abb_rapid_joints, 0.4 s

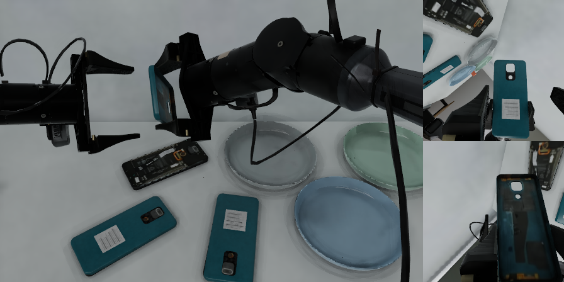R joints 33 120 -104 42 31 71, 453 88 206, 42 72 -56, -72 -11 -68, 76. L joints 7 119 -81 -86 67 -14, 478 149 179, 38 -88 -29, 73 9 68, 99. Camera 27 20 524, 72 -1 -69, -1 -100 0
T_ROB_R: MoveAbsJ [32.6,120.3,-103.7,42.0,31.4,70.5], vmax, fine, tool0;
T_ROB_R: g_MoveTo 75.8;
T_ROB_L: MoveAbsJ [7.3,118.7,-81.0,-86.1,66.8,-14.4], vmax, fine, tool0;
T_ROB_L: g_MoveTo 98.5;

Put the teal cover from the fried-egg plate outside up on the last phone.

T_ROB_R: g_MoveTo 65.6;
T_ROB_L: MoveAbsJ [2.8,119.1,-79.5,-91.3,64.2,-12.3], vmax, fine, tool0;
T_ROB_L: g_MoveTo 95.2;
